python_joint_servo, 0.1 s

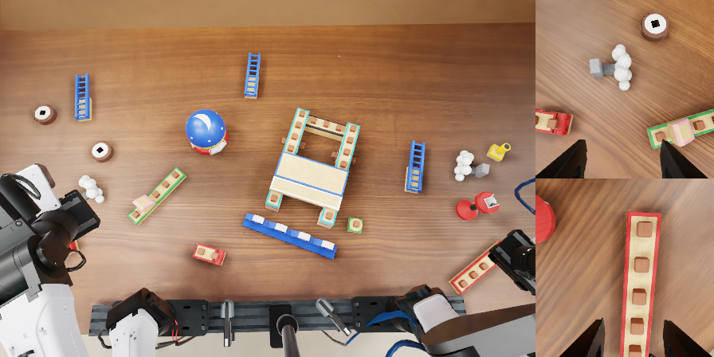R joints -64 70 42 -51 -2 -12, 101 -447 91, 11 -16 -98, -79 -61 2, 37. L joints 32 49 47 -53 0 1, 195 377 190, 48 30 -82, 53 -85 0, 43. Camera 61 29 780, 30 -1 -95, -2 -100 0
right.servo_j([-1.119, 1.227, 0.735, -0.888, -0.033, -0.208])
right.gripper.move(0.037)
left.servo_j([0.566, 0.852, 0.812, -0.923, -0.006, 0.013])
left.gripper.move(0.043)

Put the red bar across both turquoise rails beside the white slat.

right.servo_j([-1.154, 1.235, 0.680, -0.853, -0.034, -0.194])
left.gripper.move(0.044)
